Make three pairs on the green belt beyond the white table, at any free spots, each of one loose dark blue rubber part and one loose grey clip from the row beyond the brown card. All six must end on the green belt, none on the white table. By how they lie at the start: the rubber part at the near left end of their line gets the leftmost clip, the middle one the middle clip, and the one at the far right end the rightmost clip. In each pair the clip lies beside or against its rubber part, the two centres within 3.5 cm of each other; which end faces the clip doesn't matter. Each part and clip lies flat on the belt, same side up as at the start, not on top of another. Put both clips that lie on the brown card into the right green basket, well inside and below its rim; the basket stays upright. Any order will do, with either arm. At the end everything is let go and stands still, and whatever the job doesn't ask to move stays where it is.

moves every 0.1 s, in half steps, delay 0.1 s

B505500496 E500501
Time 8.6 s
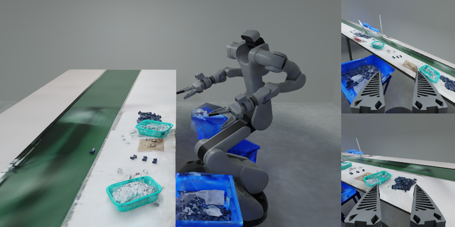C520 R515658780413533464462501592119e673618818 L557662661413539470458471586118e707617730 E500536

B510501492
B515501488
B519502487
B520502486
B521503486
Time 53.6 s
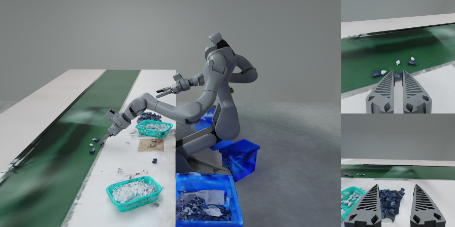C520 R473658787406533498498501600119e634618764 L391697667434572519529501596029e523624613 E500536

L454504511
L468500509
L476496507
L486496504500500500514
L492498502500500500514
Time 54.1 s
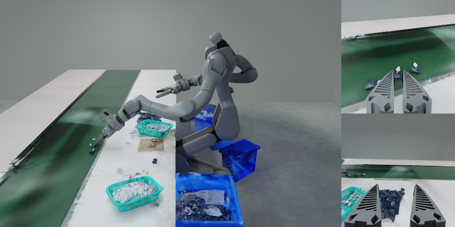C520 R473658787406533498498501600119e634618764 L383700669433572519529501596029e516624618 E500536

L496498500500502500509
hold
L496494496
L496494496
L498496498
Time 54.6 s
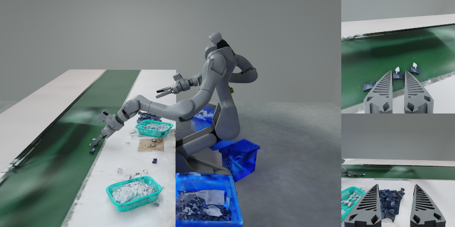C520 R473658787406533498498501600119e634618764 L382700670433572520530501595041e516623618 E500536

L498496498
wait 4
L516480496
L534462491
L576468494
L604474500
L632498511498506496495
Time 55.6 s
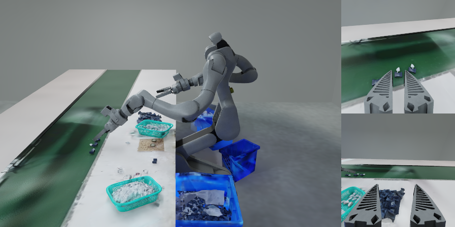C520 R473658787406533498498501600119e634618764 L387690668432570520529501596041e521623614 E500536

L644514519498508496495
L653526522498508494494
L653528522498508494500
L639532521500508494500e599482468
L622532519500506496500e589476472
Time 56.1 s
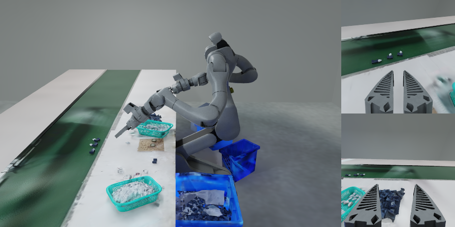C520 R473658787406533498498501600119e634618764 L421687672433570523534501594034e547626605 E500536

L588526510
L568526510
L534514503
L516510502
L504504500
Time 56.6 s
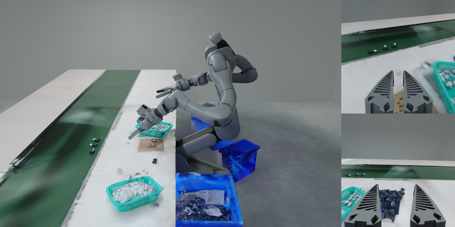C520 R473658787406533498498501600119e634618764 L437691674434571524535501594034e560624602 E500536

L502504500
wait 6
L488508504500498498500
L474516509500494498500
L468514509500494502500
L468516509502494502500
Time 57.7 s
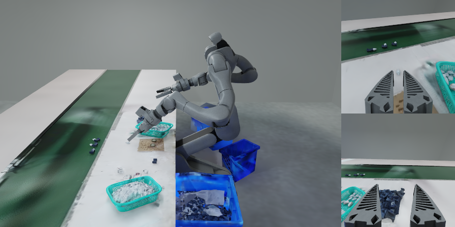C520 R473658787406533498498501600119e634618764 L435694675434572522533501594034e557626603 E500536

L476516507
L482516504
L490512502
L496510502
L498504502500498500495
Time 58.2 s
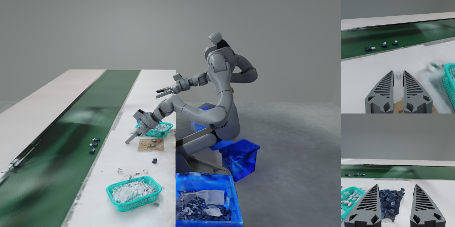C520 R473658787406533498498501600119e634618764 L432699676434572521531501595034e555629606 E500536

L498502502500498500495
L500500502500500500494
L500498502500500500494
L500498500500500500494
L500498502500502500494
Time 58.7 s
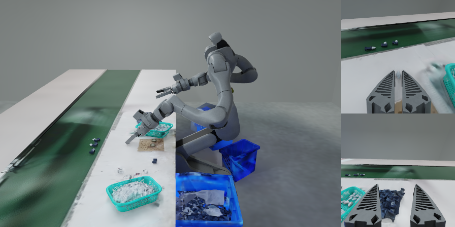C520 R473658787406533498498501600119e634618764 L431700676433572520530501595024e555629606 E500536

L500498502500502500494
L498500498500500500494
L498500498500500500494
L500500500500500500495
L500500500500500500495
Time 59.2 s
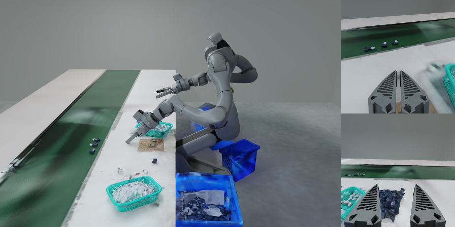C520 R473658787406533498498501600119e634618764 L431700676433572521531501595012e554629606 E500536

L500500500500500500495
L500500500500500500495
L498478498500500500507
L498458498
L468448479500496500500
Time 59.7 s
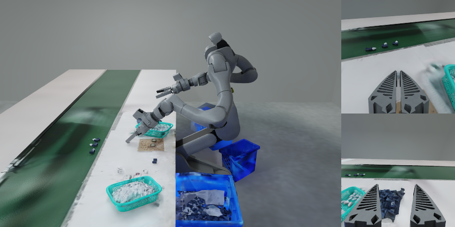C520 R473658787406533498498501600119e634618764 L431697675434572521530501595011e553629606 E500536

L439450455500494500500
L408466432500490502500
L398484422500486502500
L394492416500484502500
L390490418500482502500e434474503
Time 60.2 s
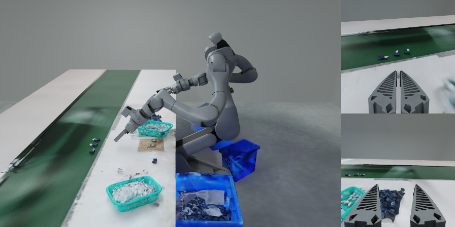C520 R473658787406533498498501600119e634618764 L414691661433572515523501597011e543626606 E500536

L388488419500482502500e430474508
L386482415500482504500
L392490422502482504500
L396498430502484502500
L415512448502490502500
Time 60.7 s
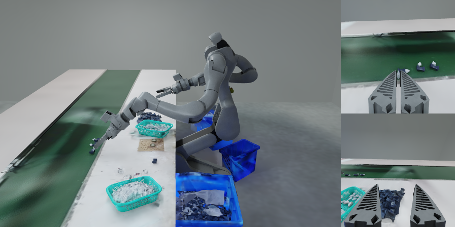C520 R473658787406533498498501600119e634618764 L389692641431573505508501600011e527621609 E500536

L429520464502492504500
L454526481
L472522493
L484516498
L490512500
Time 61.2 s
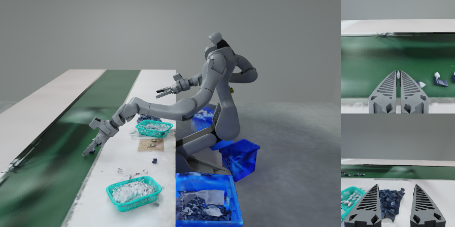C520 R473658787406533498498501600119e634618764 L376699634430572502504501600011e517619614 E500536

L494506502500500500517
L496502502500500500517
L496500502500500502511
hold
hold
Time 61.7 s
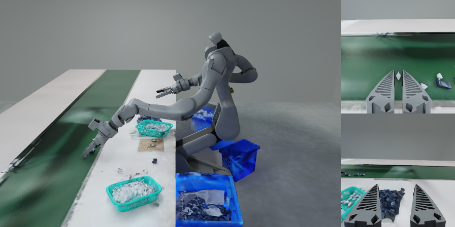C520 R473658787406533498498501600119e634618764 L375699633430572502503501600026e517619614 E500536

hold
hold
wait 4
L516482502
L532466499
L564464491
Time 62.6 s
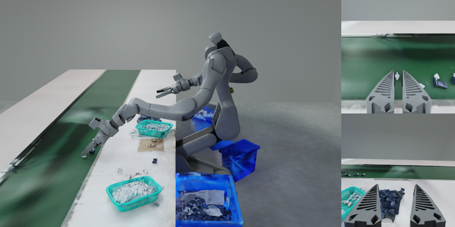C520 R473658787406533498498501600119e634618764 L376696635429571502504500600026e519619613 E500536

L588466488
L606486484498502496508
L614504481498502494508
L614516481496500494509e595508472
L610522483496502496506e596506478
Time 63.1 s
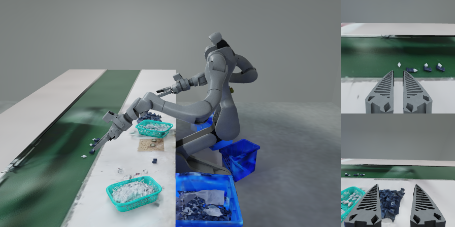C520 R473658787406533498498501600119e634618764 L397687631429570502503500600033e538620604 E500536

L608526489500502496508
L604524490500502494506
L600520490500502494508
L600518488500502496506
L604520492500502496508
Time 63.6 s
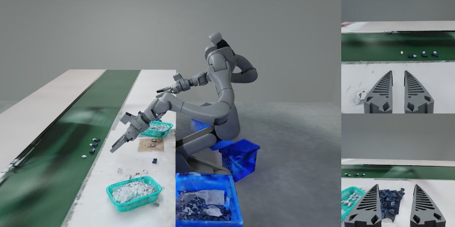C520 R473658787406533498498501600119e634618764 L420687626429570502504501600043e561619600 E500536

L606522492500500496506
L610520489500500496507
L614520487500502496505
L618520487
L622518487e619474531
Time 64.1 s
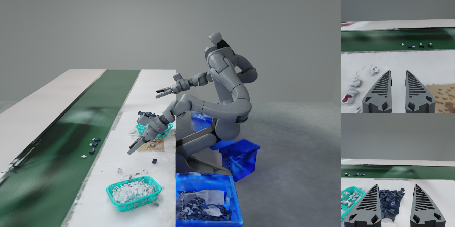C520 R473658787406533498498501600119e634618764 L444688622429570502505502600052e587614601 E500536

L626518487e623464541
L628518485
L616518485
L604516486
L576512488
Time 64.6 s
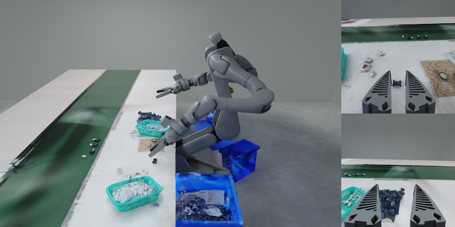C520 R473658787406533498498501600119e634618764 L472690618429571503505502600052e613605610 E500536

L554512491
L526506495
L510502496
hold
hold
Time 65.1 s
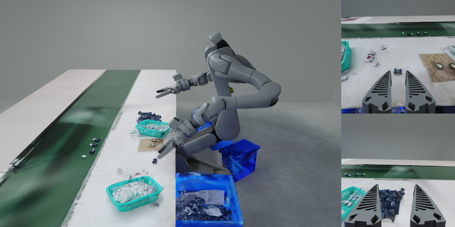C520 R473658787406533498498501600119e634618764 L481691617430572503505501600052e621599614 E500536

hold
L484506498
L470514499
L466522499
L468524499
L478522498
L486522496
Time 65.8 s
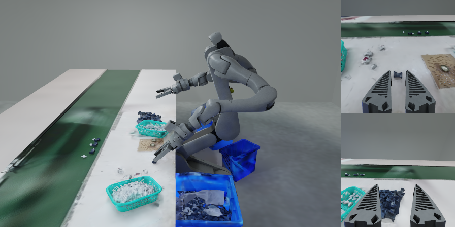C520 R473658787406533498498501600119e634618764 L475696617430572503505501600052e616603612 E500536

L492516496
L494510496
L496506498500500500495
L498504500500500500495
L498502500500500500494
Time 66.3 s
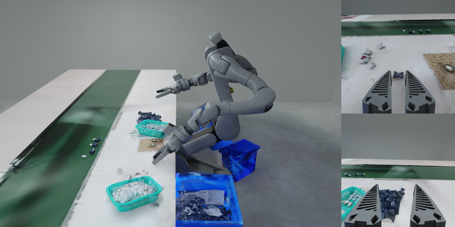C520 R473658787406533498498501600119e634618764 L474699617430572503505501600051e614605611 E500536

L498500498500500500494
L498500498500500500494
L498500498500500500494
L498500500500500500494
L498500500500500500494
